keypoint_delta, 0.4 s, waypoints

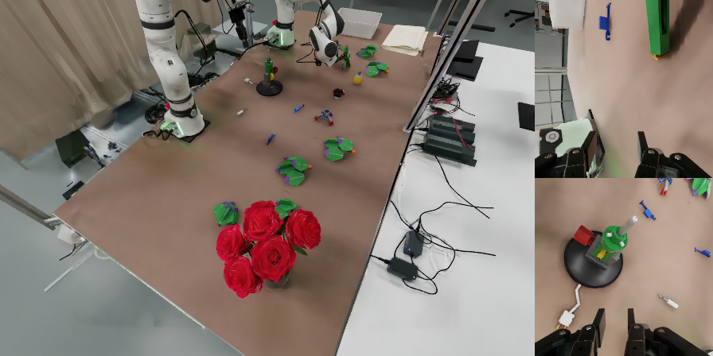R -134 627 1369, 27 86 -44, -13 -42 -90, 28. L 287 790 1571, -5 50 87, 6 87 -49, 46. Camera 866, -2 80 60, 100 3 0

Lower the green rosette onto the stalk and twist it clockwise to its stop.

R500500500501502504499498496 L545516490619481479603496483
